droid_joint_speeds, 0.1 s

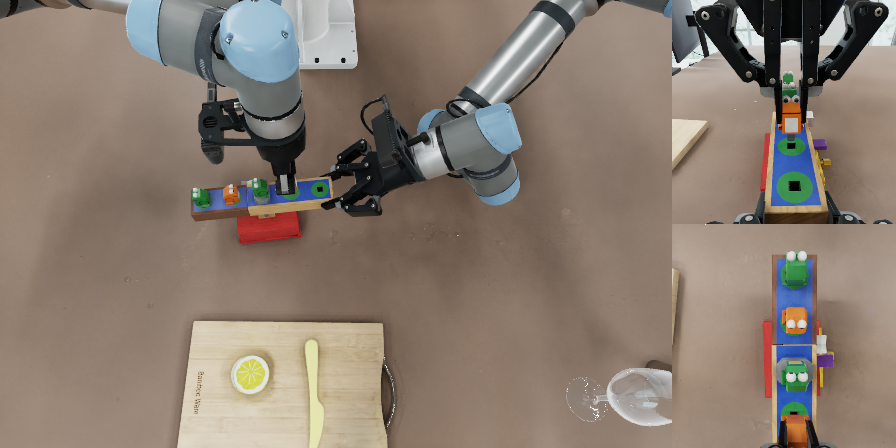R joints 36 -38 86 -98 114 -210, 490 -28 155, -1 3 -100, -100 -6 0, 18. L joints -36 -131 -55 -192 -119 -10, 484 37 98, 6 -86 -51, -100 -7 -1, 49. Camera 848 10 803, -39 5 -92, 5 100 4

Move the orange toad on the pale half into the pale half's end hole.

[-0.03, 0.07, -0.07, -0.03, -0.03, 0.01, 1.00, 0.00, 0.00, 0.00, 0.00, 0.00, 0.00, 0.90]
